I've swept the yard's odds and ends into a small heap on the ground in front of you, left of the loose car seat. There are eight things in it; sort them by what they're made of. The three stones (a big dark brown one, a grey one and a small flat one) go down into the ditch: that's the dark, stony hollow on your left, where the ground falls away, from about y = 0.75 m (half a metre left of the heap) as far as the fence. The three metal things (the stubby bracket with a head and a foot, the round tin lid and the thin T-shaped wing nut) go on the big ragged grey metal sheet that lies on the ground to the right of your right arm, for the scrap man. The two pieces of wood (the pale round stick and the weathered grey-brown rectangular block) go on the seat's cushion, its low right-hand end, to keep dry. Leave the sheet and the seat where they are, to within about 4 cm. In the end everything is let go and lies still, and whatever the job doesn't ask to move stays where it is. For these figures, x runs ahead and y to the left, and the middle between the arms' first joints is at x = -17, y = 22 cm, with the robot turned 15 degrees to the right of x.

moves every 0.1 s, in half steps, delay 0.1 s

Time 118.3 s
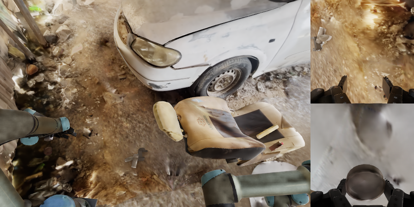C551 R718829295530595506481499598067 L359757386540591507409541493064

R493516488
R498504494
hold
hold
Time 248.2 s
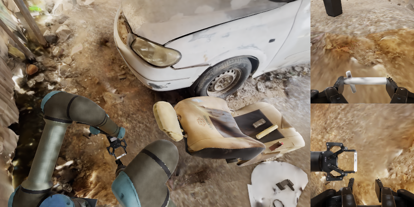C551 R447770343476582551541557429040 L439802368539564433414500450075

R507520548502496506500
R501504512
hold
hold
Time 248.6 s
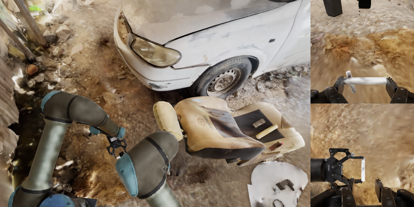C551 R448774353471581551540559430040 L439802368539564433414500450075

hold
L507482488
L515464475
L524438461
L528426458
L531414450
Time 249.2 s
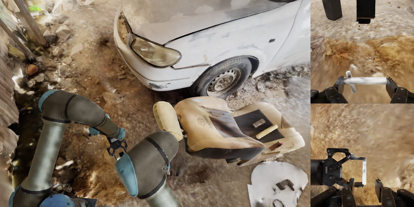C551 R448774353471581551541559430040 L441795363539564433414500450075

L533410448
L533408444
L533408446
L522442465
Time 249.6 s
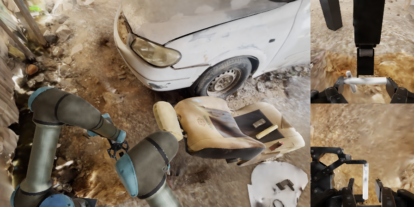C551 R448774353471581551541559430040 L447779353539564433414500450075

L509474487
hold
hold
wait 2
R500500500500500500460
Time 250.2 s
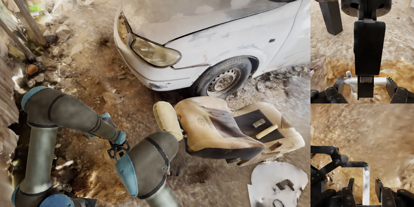C551 R448774353471581551541559430040 L449774350539564433414500450075

R500500500500500500460
R500500500500500500460
R500500500500500500475
R500500500500500500491
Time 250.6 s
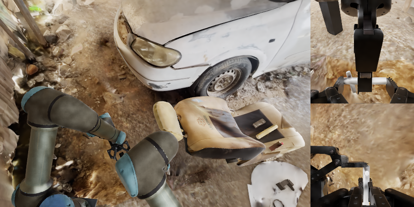C551 R448774353471581551541559430007 L449774350539564433414500450075

R502502498
R502502498
R502502498
R502502498
R502502498
R502502498
R502502498
R502502498
R502502498
R502502498
R502502498
R502502498
R502502498
R502502498
R502502498
R502502498 L500500500500500500514
R502502498 L500500500500500500513
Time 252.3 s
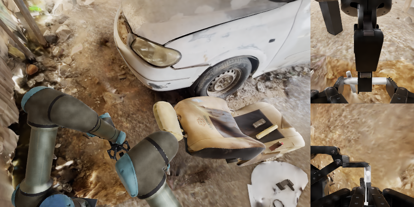C551 R448773353471581551540559430004 L449774350539564433414500450075

R502502498 L500500500500500500513
L500500500500500500505
hold
hold
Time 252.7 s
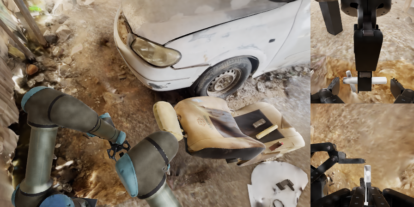C551 R448774353471581551541559430004 L449774350539564433414500450088

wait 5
L493482514
L484464529
L475440549
L469430556
L463418564
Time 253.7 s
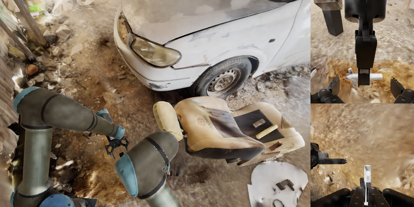C551 R448774353471581551541559430004 L446767356539564433414500450088

L461416566
L462414568
L462414568
L476444543
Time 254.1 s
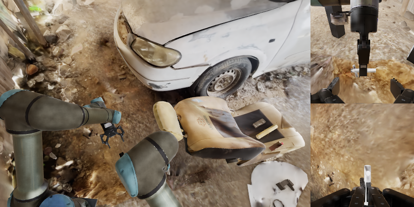C551 R448774353471581551541559430004 L439752368539564433414500450088

L489476519
hold
hold
R507482488
R513464477
